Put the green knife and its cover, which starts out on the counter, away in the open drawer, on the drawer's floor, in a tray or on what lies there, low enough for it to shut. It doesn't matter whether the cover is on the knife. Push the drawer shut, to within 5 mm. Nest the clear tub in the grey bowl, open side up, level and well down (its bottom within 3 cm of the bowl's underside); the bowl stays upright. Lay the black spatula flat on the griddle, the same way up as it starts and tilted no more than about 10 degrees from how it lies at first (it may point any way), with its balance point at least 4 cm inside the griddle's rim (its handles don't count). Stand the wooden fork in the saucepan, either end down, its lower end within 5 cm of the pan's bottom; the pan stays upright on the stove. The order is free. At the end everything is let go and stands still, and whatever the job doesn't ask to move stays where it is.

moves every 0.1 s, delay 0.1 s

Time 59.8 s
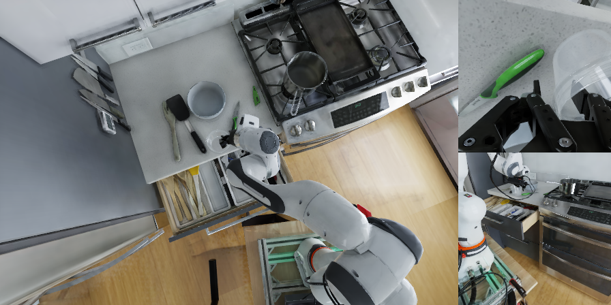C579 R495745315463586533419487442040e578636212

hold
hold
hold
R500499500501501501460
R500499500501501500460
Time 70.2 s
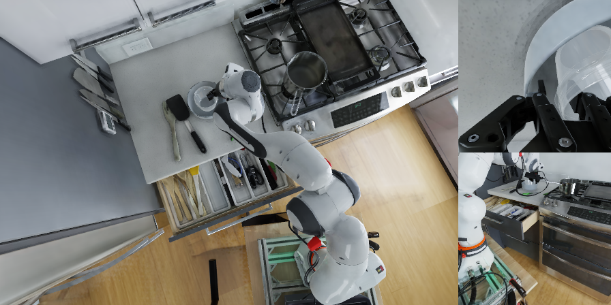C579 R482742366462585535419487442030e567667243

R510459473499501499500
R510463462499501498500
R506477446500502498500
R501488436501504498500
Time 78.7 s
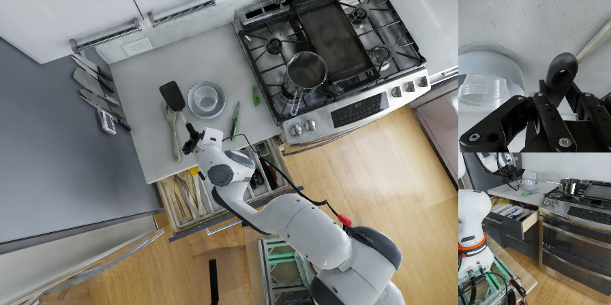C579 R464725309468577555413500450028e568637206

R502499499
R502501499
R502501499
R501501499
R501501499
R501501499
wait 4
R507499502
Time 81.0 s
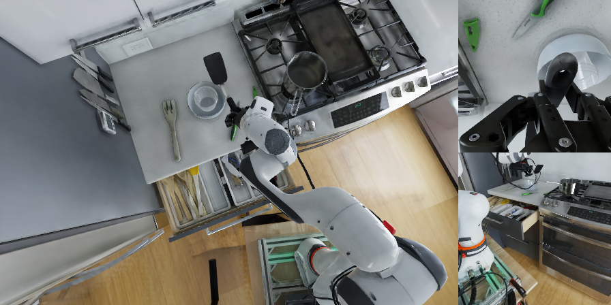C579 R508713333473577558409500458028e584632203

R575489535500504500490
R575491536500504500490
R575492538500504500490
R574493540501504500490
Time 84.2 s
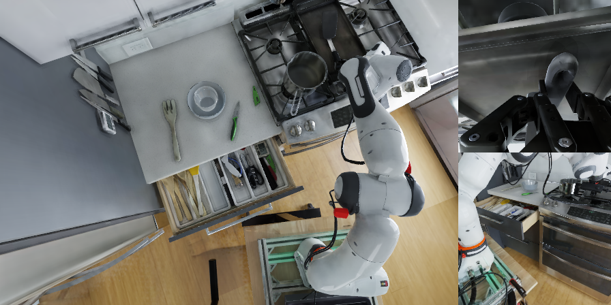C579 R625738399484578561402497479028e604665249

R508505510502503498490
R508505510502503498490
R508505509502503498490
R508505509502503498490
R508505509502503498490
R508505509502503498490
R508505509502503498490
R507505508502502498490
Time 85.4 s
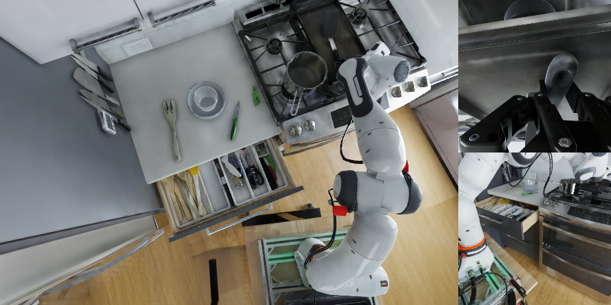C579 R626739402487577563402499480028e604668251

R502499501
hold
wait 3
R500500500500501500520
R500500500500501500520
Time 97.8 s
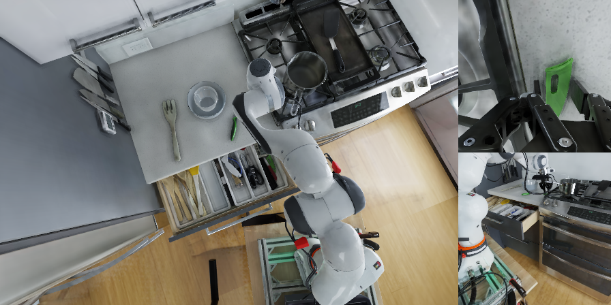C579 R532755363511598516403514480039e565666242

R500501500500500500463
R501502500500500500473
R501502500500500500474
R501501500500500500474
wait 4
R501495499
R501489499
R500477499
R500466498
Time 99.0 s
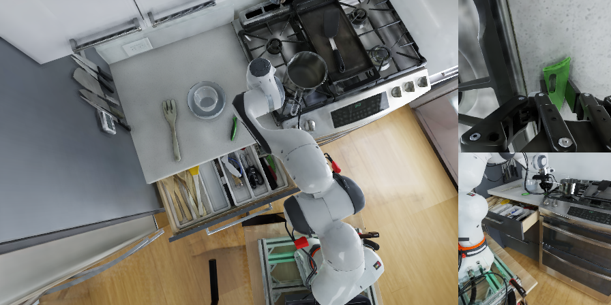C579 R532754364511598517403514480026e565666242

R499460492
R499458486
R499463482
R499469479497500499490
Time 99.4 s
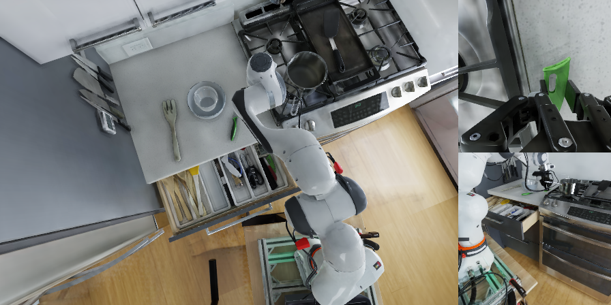C579 R531746365510598519403513480026e566665241

R499478481497500499490
R501485483497500498490
R502490484498501498490
R503491485498501498490
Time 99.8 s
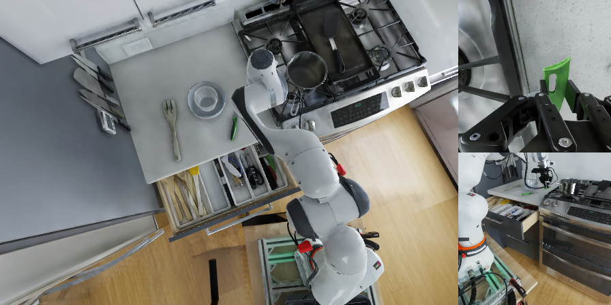C579 R530742363509598518403512480026e566663240

R503491486498501498490
R503491486498501498490
R503491486498501498490
R503491486498501498490
R503491486498501498490
R503492487
R504494490
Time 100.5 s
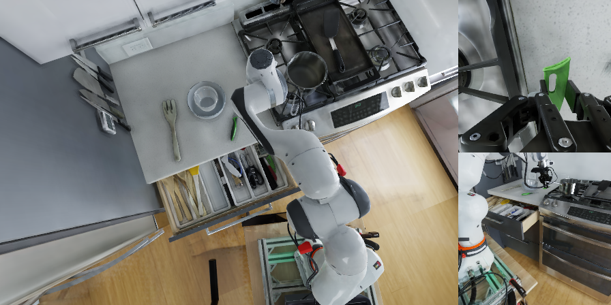C579 R529740361509598517403513479026e566662239

R504497494
R505499496
R505501498
R504501498
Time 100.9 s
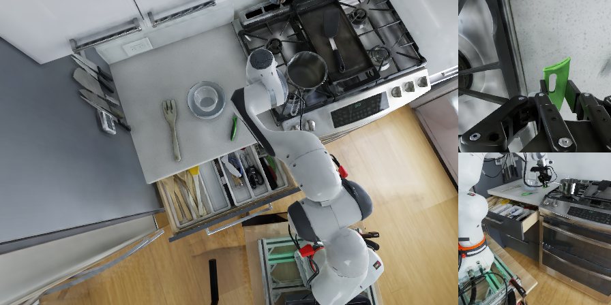C579 R530739360509598516403513479026e567660238

R503500499
R503500499
R503499500
R503499499
R503499500
R503499499
R503500499
R503500499
R503500500
R503499500
R499499493
R496499487500501499490
R489500474500500500490
R484500465
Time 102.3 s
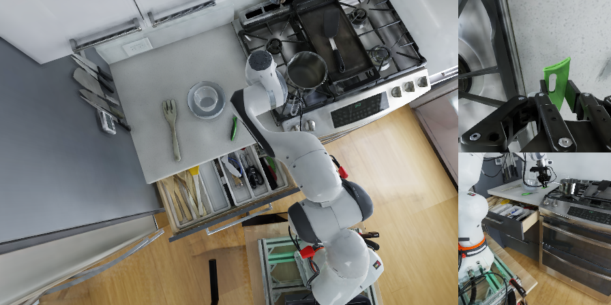C579 R528740357510598515403513479026e566658236

R477500453501499502490
R472499443501498502490
R469500433501498503490
R467500426501498503490
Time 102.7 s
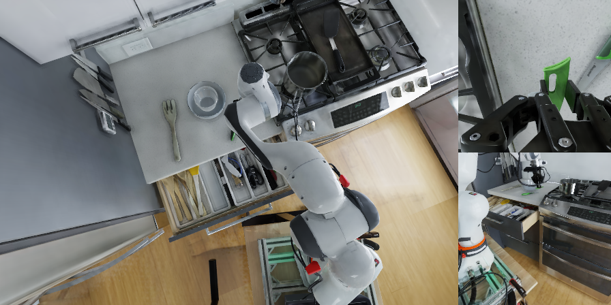C579 R521740345509599514404512476026e566652229

R466500423501498504490
R467500422501498504490
R468500423502498504490
R468500424502498504490
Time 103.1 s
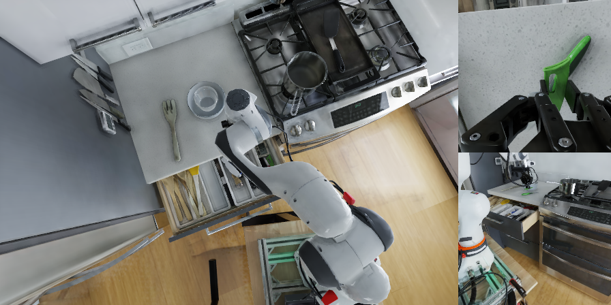C579 R508740323506599513404509473026e568643218

R468500425502498505490
R468500426502498505490
R468499428502498505490
R467499429502498504490
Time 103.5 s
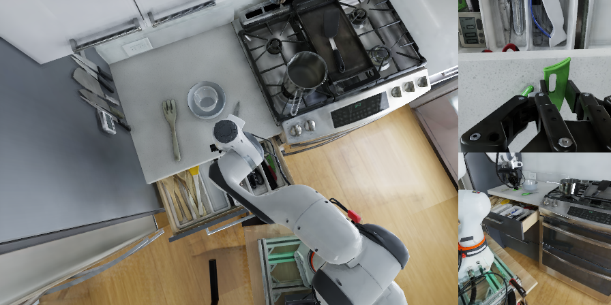C579 R496741299502599512405506469026e571637207

R467499432502498504490
R467499435502499505490
R471506445501499505490
R475513453501499505490
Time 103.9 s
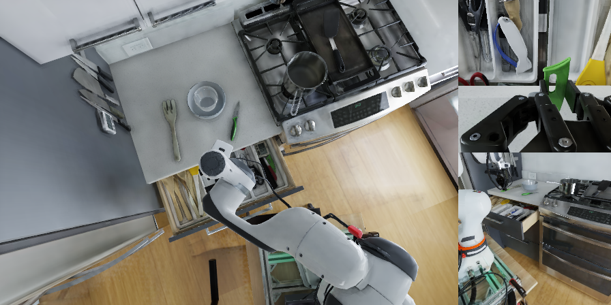C579 R485741276499599512407503465026e574633200

R482528468501500504490
R486541478502501503490
R491553490502502502490
R493562500502502502490
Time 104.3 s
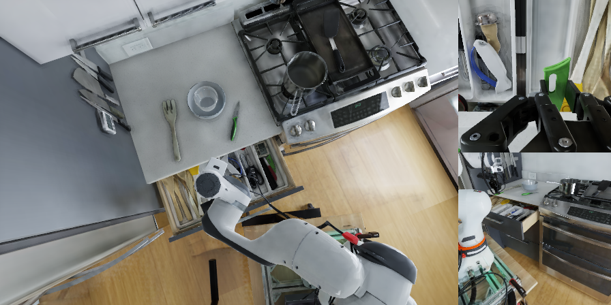C579 R480749263496599512407501462026e573633198

R493567506501502502490
R492568509501502502490
R491563514501503501490
R489557519502503501490
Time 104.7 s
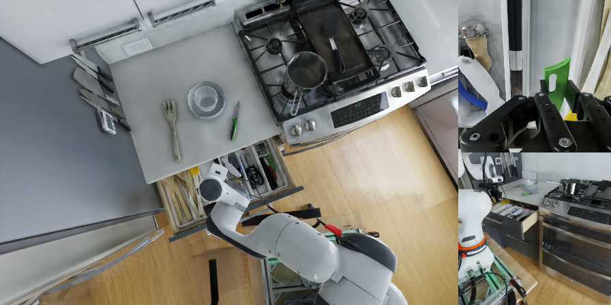C579 R480768261496599511407501462026e566637202

R487550526502503502490
R484546532502502502490
R483540535502502502490
R483537535
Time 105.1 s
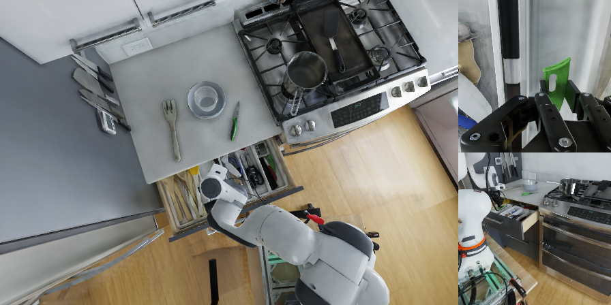C579 R479782264496599512407501463026e558643208

R484530531
R486524527
R488516522
R490510519
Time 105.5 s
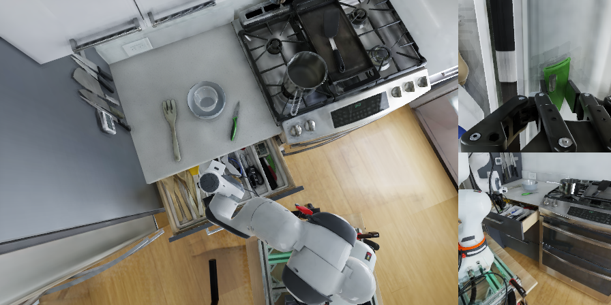C579 R477790268496599512407501465026e553648212

R492506516
R493504515
R494504515
R494504514
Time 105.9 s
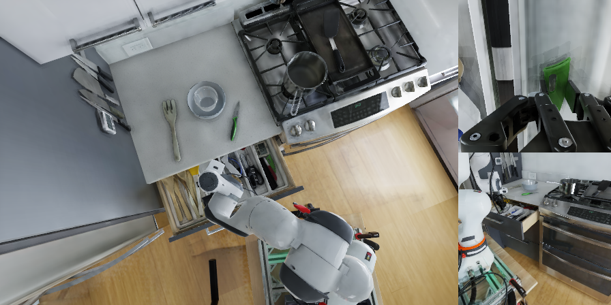C579 R476791269496599512406501465026e552650213

R494505514
R495505512
R496505510
R496504509
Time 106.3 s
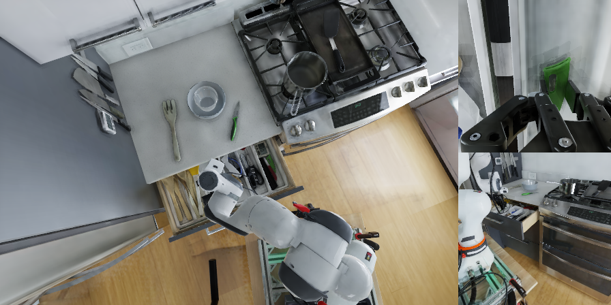C579 R475791271496599512407501465026e552650214

R496503509
R496503509
R497503509
R497503509
R497504509
R497504509
R497504509
R497503509
R496503509
R497503507
R497503506
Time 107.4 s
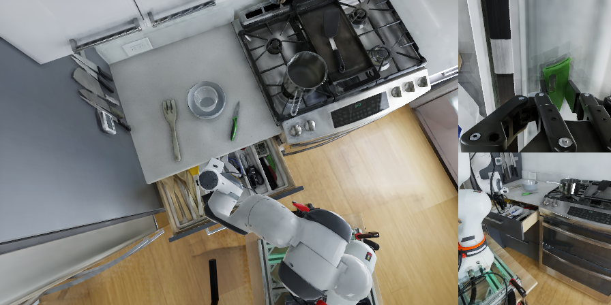C579 R475791271496599513407500464026e552651214

R497503505
R497502505
R498502505
R498502505
R498502505
R498502505
R498502505
R498502504
R498502503
R499501502
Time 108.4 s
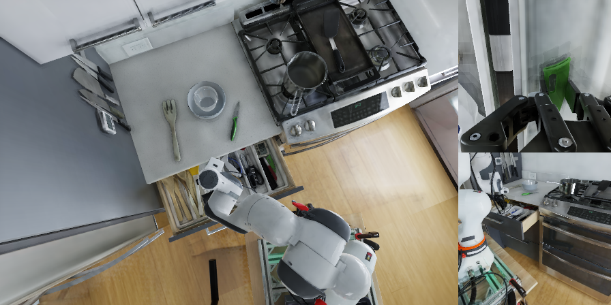C579 R475792273495599513407500464026e551651214

hold
hold
hold
hold
R500499500500500500514
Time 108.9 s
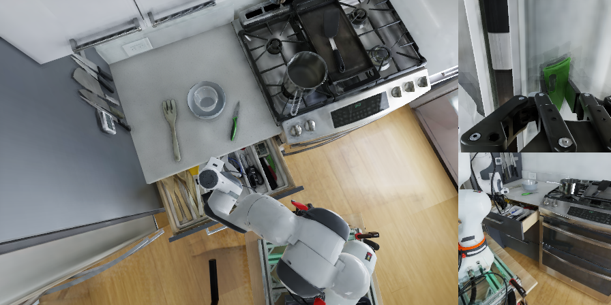C579 R475792273495599513407500464026e551652215

R500499500500500500511
R500499499500500500511
hold
hold
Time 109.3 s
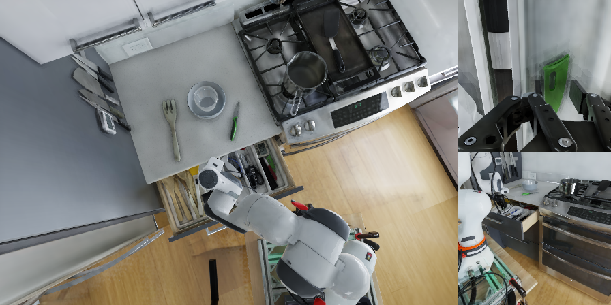C579 R474792273495599513407500464037e551651215

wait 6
R501492498
R501484497
R502469496
R503456493
R507439490
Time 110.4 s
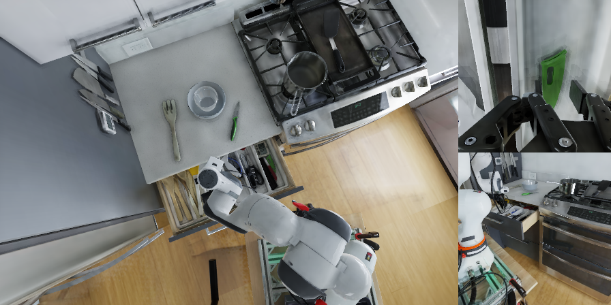C579 R473789274494599514407499464037e553650214

R510428486
R513417486497504498500
R515412488497508498500
R516412493496512499500
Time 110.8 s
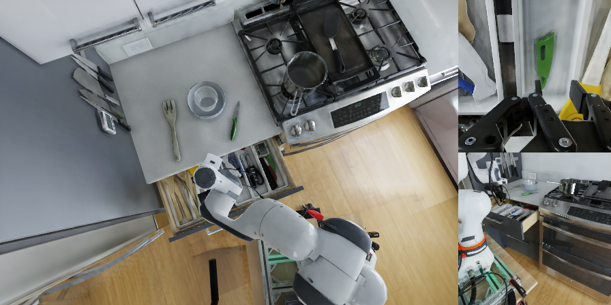C579 R473769274494599515406500465037e560642208

R516415497496515499500
R519428509495517499500
R522439520495517500500
R528458537495518500500
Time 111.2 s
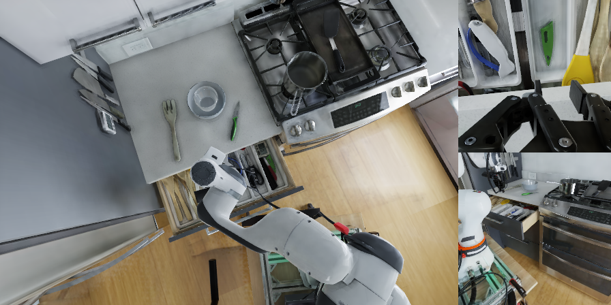C579 R477744277497599515403500476037e570635202

R532471550495518500500
R535484560495518500500
R535492564495517500500
R531498564494515500500
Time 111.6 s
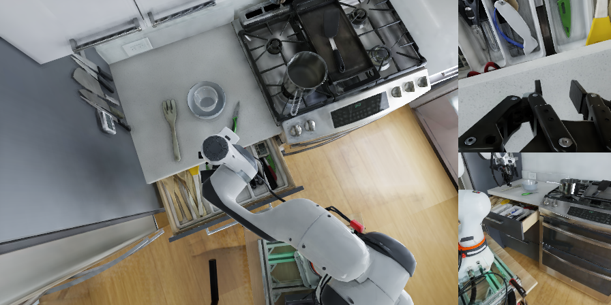C579 R489734293499599515400500493037e573635204

R527501561494514500500
R521502554494512500500
R516502548495510500500
R510501539495508500500
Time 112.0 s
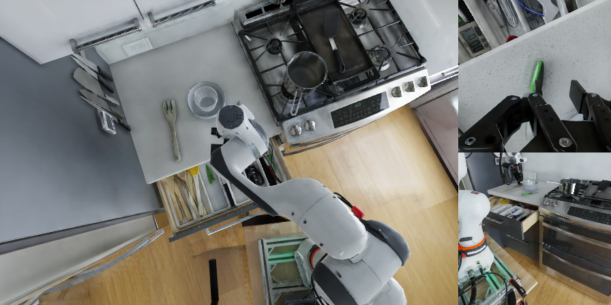C579 R500733313501599513400500508037e572638211

R507500532495506501500
R503500523495505501500
R500500516496503501500
R497500507496502501500
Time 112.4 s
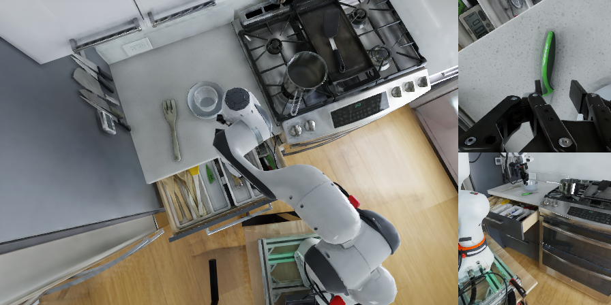C579 R505733324502599512401501515037e569642217

R495500501496501501500
R494500497496500501500
R495500496496500501500
R495500496496500502500
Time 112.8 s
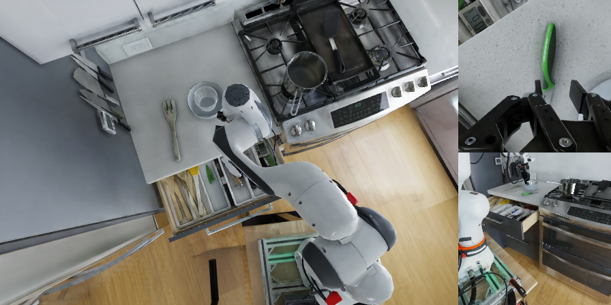C579 R505733325503599512401501516037e569643219

R495501496496500502500
R495501496496500501500
R496501496496500501500
R496501496496500501500
R496501496497500501500
R496500496497500501500
R496500496497500501500
R496500496497500501500
R496507496497500501506
R496514496497500501506
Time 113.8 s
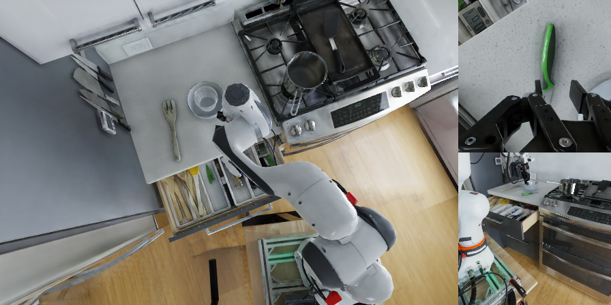C579 R505733325503599511401501516038e569643219

R497526496497499501505
R497536496497499501500
R497543497498499502500
R497546497
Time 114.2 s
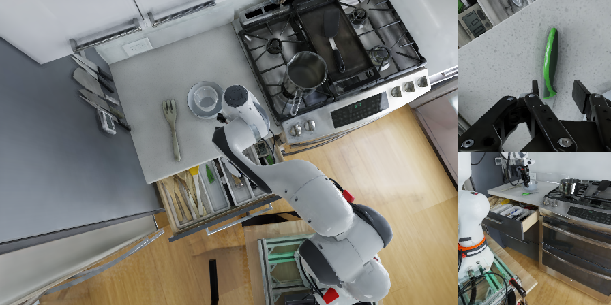C579 R505739325504599509401502515043e567645220

R498541497
R498536496499499503500
R498526496499499503500
R497520496499499503500
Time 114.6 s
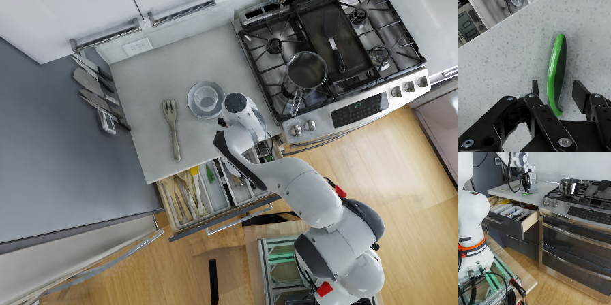C579 R505753325504600509401502514043e565647223

R497512496
R496506496
R496503496
R496502496
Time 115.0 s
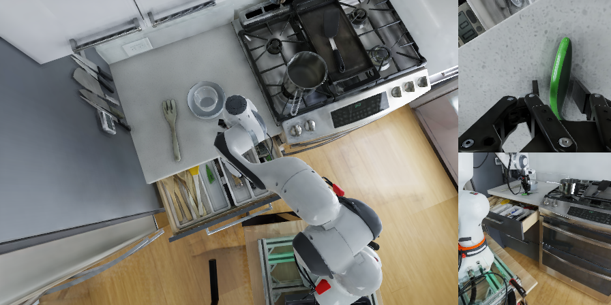C579 R506755325504600509401502514043e565648224

R496502496
R496502496
R497502497
R499501497
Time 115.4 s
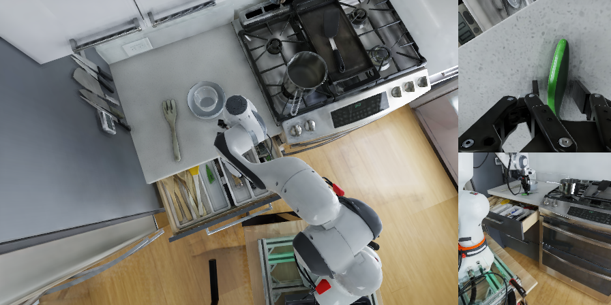C579 R505756324502600508401501514043e565648224

hold
R500499498
R500498498
R500498499
R501498499
R501498499
R501498499
R500498498
R500498498
R500498498500500500460
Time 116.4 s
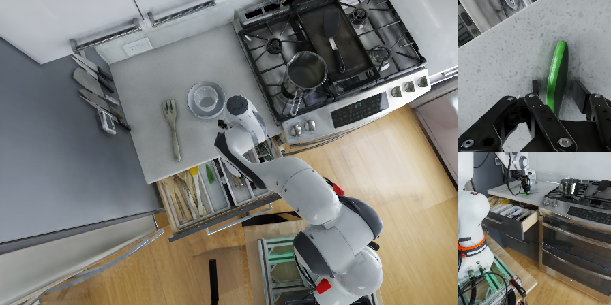C579 R504756324501600508401500514043e565648224

R501498499500500500460
R501499499500500500460
R501500498500500500470
R501500498500500500479
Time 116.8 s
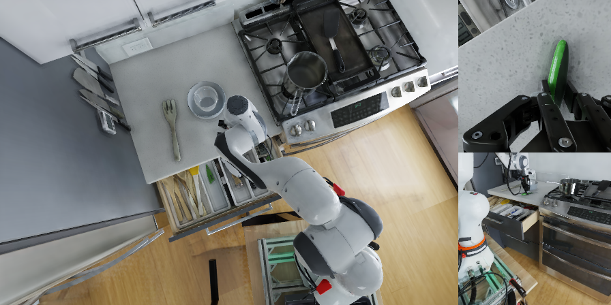C579 R504755324501600508401500514021e565648224

R501500498500500500479
R501500498500500500479
R501500498
R501500498
R501500498
R501500498
R501494498
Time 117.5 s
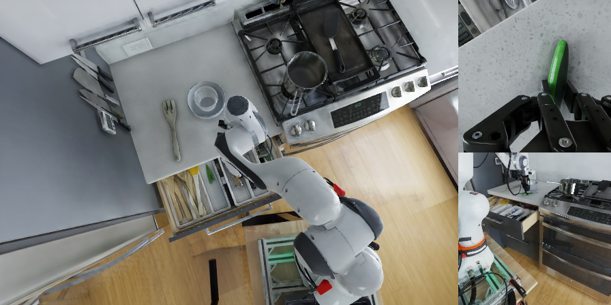C579 R504755324501600509401500514021e565648224

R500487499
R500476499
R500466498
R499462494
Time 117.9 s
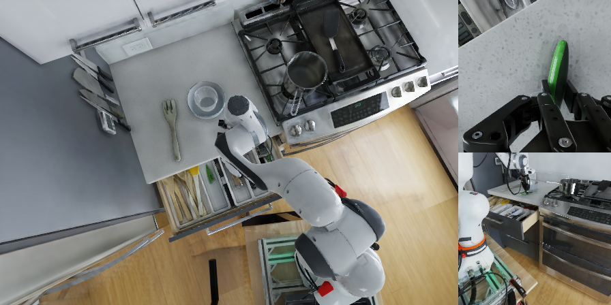C579 R504753324500600509401499514021e566647223

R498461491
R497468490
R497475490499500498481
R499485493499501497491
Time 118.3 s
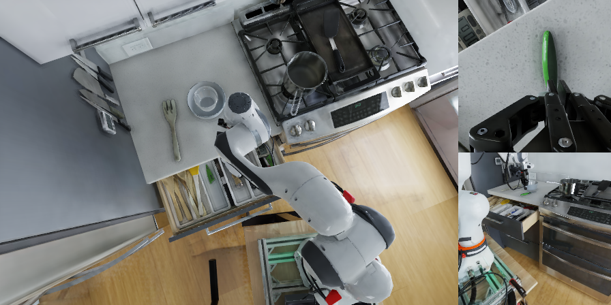C579 R503742321498600509401497513000e569643219

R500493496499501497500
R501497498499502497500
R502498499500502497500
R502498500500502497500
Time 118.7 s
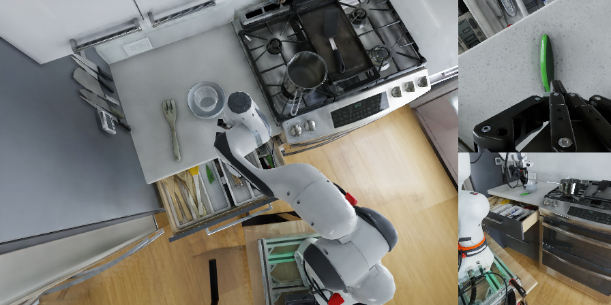C579 R503740320498600509401497512000e569643218

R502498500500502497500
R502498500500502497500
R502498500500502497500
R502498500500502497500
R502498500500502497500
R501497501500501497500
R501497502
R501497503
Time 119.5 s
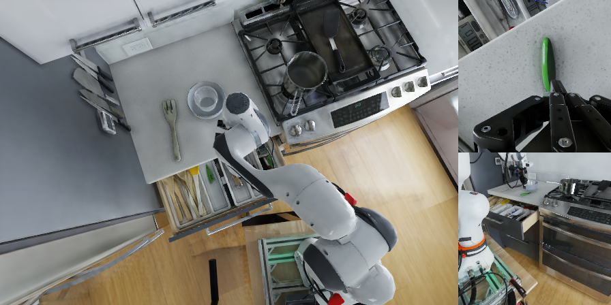C579 R503741319500600508401499513000e569643218

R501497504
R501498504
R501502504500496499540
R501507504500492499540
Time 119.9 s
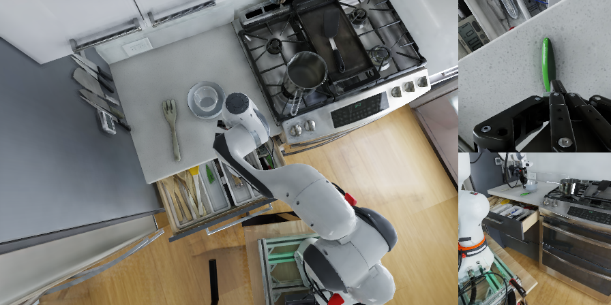C579 R503740319500600508401499513003e569643218

R501517504500487499540
R501526505500484499531
R500536506501487500521
R498541509501492501512
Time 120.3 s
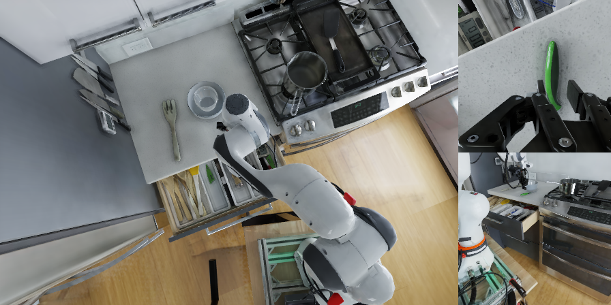C579 R504744319501600507400501503036e569643219

R498537509501495501500
R497531509501497501500
R497520509501497502500
R496511509502498502500
